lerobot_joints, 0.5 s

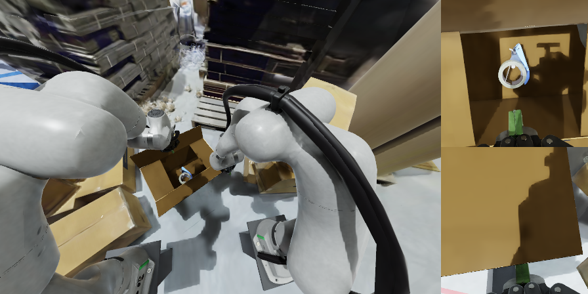R joints 29 40 -10 -133 9 154 -13, 387 -202 337, -27 -15 -95, 44 -90 1, 0. L joints -24 34 9 -123 -8 159 -38, 557 175 431, 5 2 -100, 51 -86 1, 0. Camera 78 -4 1163, 54 -17 -82, -17 -98 9
{"right_j1.pos": 28.9, "right_j2.pos": 40.4, "right_j3.pos": -9.7, "right_j4.pos": -132.7, "right_j5.pos": 9.1, "right_j6.pos": 154.4, "right_j7.pos": -13.3, "right_grip.pos": 0, "left_j1.pos": -23.9, "left_j2.pos": 34.0, "left_j3.pos": 9.3, "left_j4.pos": -122.7, "left_j5.pos": -8.3, "left_j6.pos": 158.7, "left_j7.pos": -37.7, "left_grip.pos": 0}

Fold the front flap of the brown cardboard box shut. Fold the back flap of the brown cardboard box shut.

{"right_j1.pos": 28.9, "right_j2.pos": 40.4, "right_j3.pos": -9.7, "right_j4.pos": -132.7, "right_j5.pos": 9.1, "right_j6.pos": 154.4, "right_j7.pos": -13.3, "right_grip.pos": 0, "left_j1.pos": -18.9, "left_j2.pos": 34.8, "left_j3.pos": 11.2, "left_j4.pos": -122.0, "left_j5.pos": -8.1, "left_j6.pos": 162.0, "left_j7.pos": -34.7, "left_grip.pos": 0}
